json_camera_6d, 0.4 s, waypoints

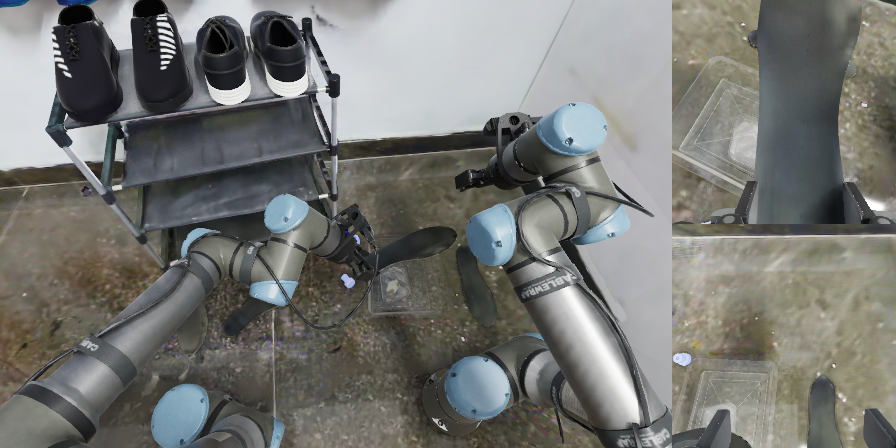R 326 -86 784, 0 13 99, 100 -9 1, 88. L 82 98 850, 59 38 71, 35 67 -65, 56. Camera 1007, -1 -57 -82
{"right": {"position": [0.326, -0.086, 0.784], "rotation": [-0.090, -0.988, 0.129, 0.996, -0.089, 0.012], "gripper": 0.088}, "left": {"position": [0.082, 0.098, 0.850], "rotation": [0.725, -0.634, -0.269, 0.348, 0.674, -0.652], "gripper": 0.056}}

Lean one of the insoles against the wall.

{"right": {"position": [0.326, -0.086, 0.784], "rotation": [-0.090, -0.988, 0.129, 0.996, -0.089, 0.012], "gripper": 0.088}, "left": {"position": [0.099, 0.098, 0.844], "rotation": [0.719, -0.621, -0.311, 0.302, 0.683, -0.666], "gripper": 0.016}}
